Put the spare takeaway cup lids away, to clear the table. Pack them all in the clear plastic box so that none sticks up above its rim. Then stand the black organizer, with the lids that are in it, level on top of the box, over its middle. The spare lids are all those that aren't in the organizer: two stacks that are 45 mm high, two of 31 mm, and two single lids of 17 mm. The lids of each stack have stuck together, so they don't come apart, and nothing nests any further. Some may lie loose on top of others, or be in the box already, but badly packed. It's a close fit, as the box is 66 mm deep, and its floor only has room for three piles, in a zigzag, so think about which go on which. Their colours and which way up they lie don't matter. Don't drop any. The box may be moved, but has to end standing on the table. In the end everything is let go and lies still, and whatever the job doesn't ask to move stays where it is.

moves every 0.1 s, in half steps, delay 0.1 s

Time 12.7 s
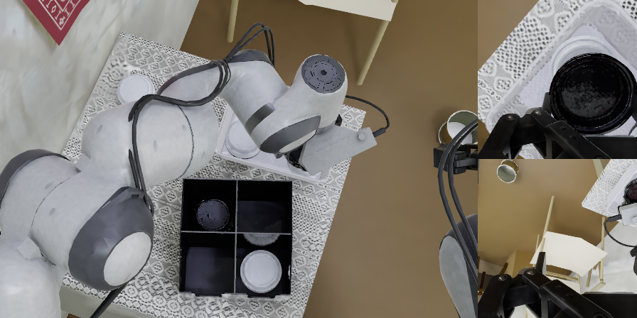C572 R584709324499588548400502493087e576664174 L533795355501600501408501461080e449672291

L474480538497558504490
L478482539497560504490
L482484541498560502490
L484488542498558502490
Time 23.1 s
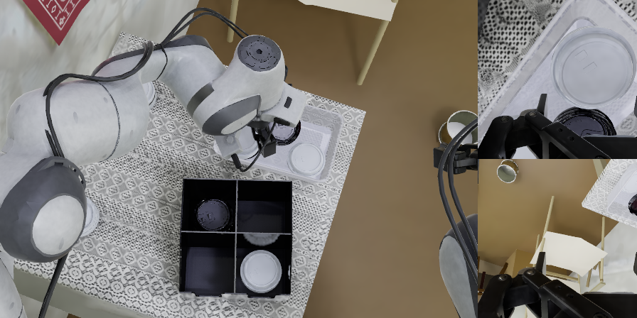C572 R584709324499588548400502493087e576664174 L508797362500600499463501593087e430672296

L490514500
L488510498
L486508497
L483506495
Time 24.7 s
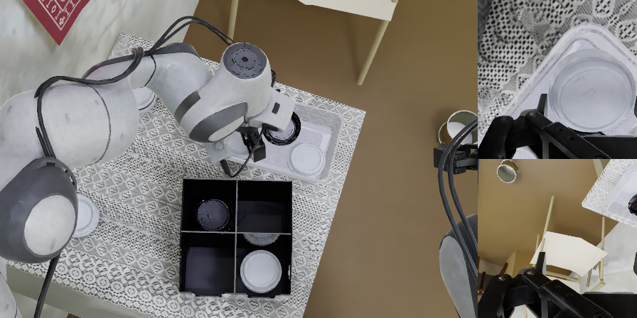C572 R584709324499588548400502493087e576664174 L503799361501600500462501593087e427671295

hold
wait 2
L500500498
L498500498
L498500498500500502474
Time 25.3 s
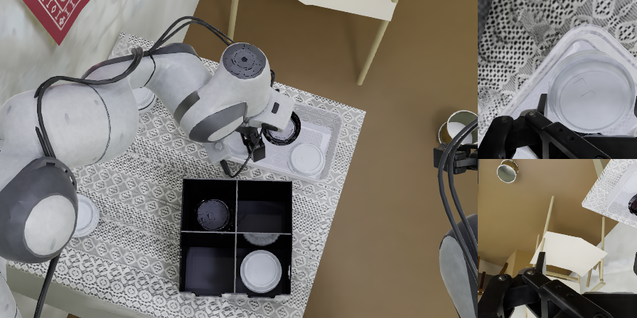C572 R584709324499588548400502493087e576664174 L503799361501600500461501592087e427671295

L498500500500500502474
L498500500500500502478
L498502498500500502482
L498502498500500500482
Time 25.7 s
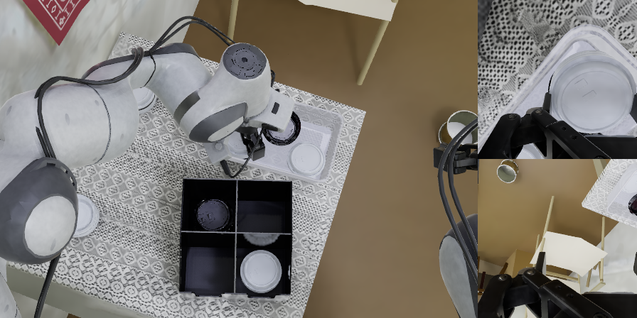C572 R584709324499588548400502493087e576664174 L503799361500600500461500592079e427670294

L498502498500500500482
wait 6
L498488500
L500474500
L504462501500496500490
L509452504498494500490
L529458508498480500490
L547466509496466499490
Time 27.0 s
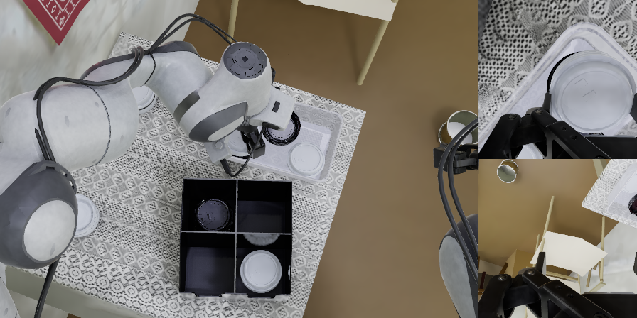C572 R584709324499588548400502493087e576664174 L503796362500600502460498592079e428669293

L563478514494458501490
L572486520494454501490
L573492522494454501490
L567498523492458499490
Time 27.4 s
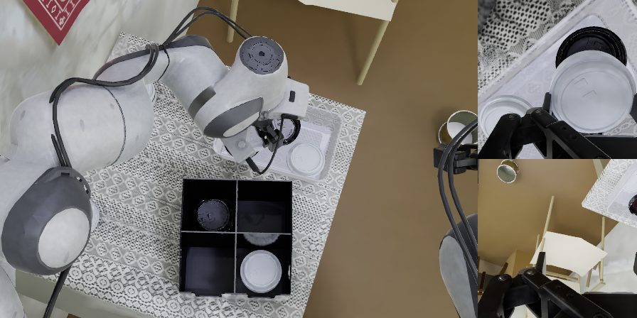C572 R584709324499588548400502493087e576664174 L510792363500600503443497582079e433668292

L559504521492464499490
L541508518490474498490
L534510517490478498490
L532510514490482498490
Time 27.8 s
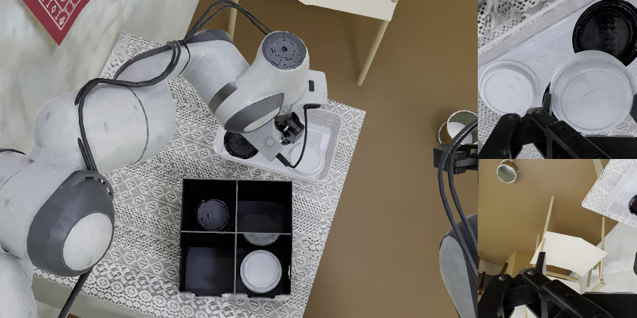C572 R584709324499588548400502493087e576664174 L517791365499600504430496572079e439670293

L532510512490482498490
L533508510490482498490
L533508508490484498490
L531508508490484498490
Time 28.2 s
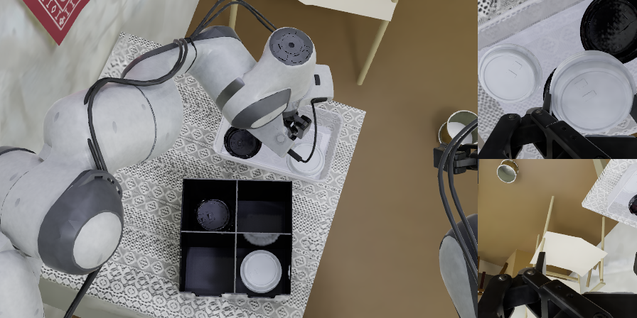C572 R584709324499588548400502493087e576664174 L520791367499600504425496566079e441672294

L529508508490486498490
L524510504490490498490
L518510503490492498490
L512510500490494498490
